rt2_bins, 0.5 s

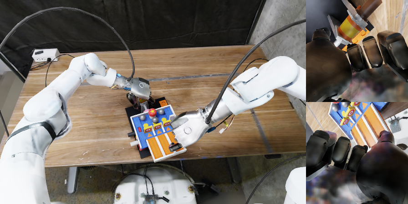R 282 -82 251, 26 6 -96, 24 -97 0, 43, tips -21 -139 240, -20 -192 241, 3 -143 142, 23 -147 143, 40 -148 124. L 543 29 79, 2 -5 -100, 23 -97 5, 46, tips -47 139 234, -47 195 233, -19 151 138, 1 153 133, 18 163 120. Camera 34 36 875, 55 -5 -83, -10 -100 0

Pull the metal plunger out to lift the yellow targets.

0 128 128 128 128 128 128 133 128 128 128 128 128 128 128 128 128 128 128 128 128 128 128 133 130 131 128 128 128 97 126 124 129 126 133 128 128 128 128 128 128 128 128 128 128
